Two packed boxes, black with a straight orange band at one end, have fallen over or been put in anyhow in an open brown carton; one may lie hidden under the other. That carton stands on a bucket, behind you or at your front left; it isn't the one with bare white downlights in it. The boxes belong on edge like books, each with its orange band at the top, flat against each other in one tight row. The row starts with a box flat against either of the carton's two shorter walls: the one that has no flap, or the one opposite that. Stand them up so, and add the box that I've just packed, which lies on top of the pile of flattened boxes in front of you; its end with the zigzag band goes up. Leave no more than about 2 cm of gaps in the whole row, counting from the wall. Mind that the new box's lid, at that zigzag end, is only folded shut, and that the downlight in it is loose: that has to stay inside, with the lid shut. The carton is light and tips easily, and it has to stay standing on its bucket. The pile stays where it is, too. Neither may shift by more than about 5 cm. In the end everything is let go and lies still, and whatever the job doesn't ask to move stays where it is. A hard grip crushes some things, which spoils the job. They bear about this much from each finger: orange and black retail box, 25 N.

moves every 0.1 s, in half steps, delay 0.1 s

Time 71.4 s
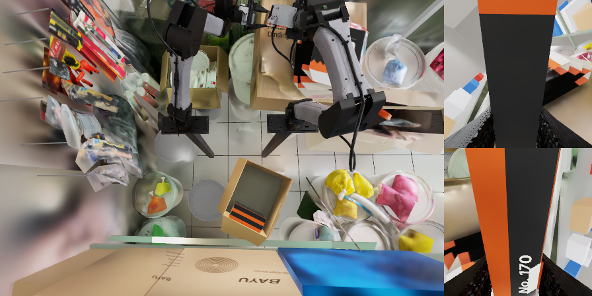C580 R550656386503577563517437576042 L537667401598501479484564425039

R501500498500500500495
hold
hold
hold
R501498498500500500495
R501498498500500500495
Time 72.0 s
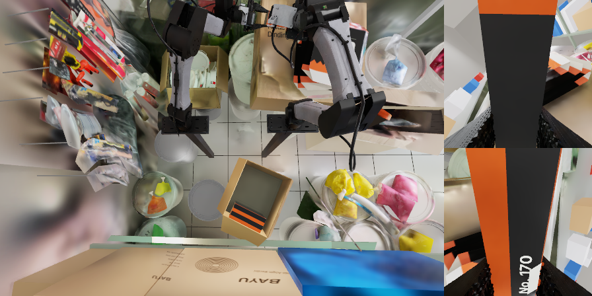C580 R550656386503577563517437576039 L537667401598501480484564425038

R501498498500500500495
R501500498500500500507
hold
hold
hold
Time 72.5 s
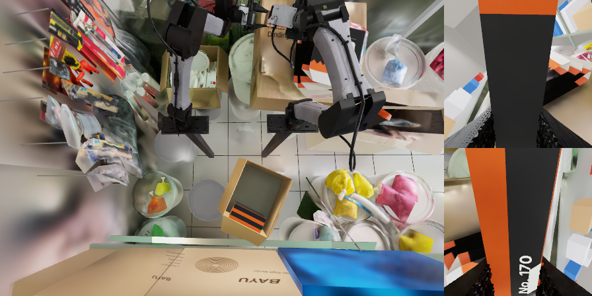C580 R550656386503577563517437576038 L537667401598501479483564425038

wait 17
L499500502499500502509
hold
hold
hold
hold
L501498503500500500514
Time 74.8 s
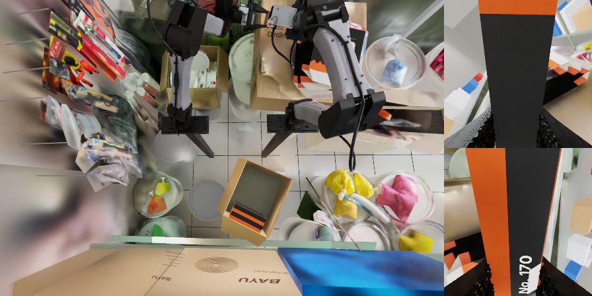C580 R550657385503578563517438576038 L537667401598501479483564425041

R499496502 L500496500500500500514
R499494504 L494494500500502500516
R499490508 L487494500498502499509
R499490508 L465494503498504499506
R498492506 L443494507
